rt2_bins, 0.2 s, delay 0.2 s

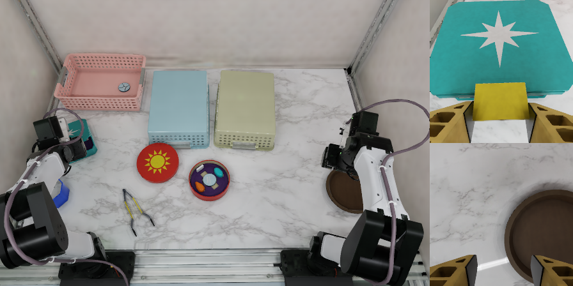R 256 -378 127, 32 -9 -94, -27 -96 0, 46. L 332 428 91, 57 24 -79, 39 -92 0, 41. Camera -170 -2 969, 51 -2 -86, -1 -100 1

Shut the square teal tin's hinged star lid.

0 128 128 128 128 128 128 131 125 126 118 128 127 128 148
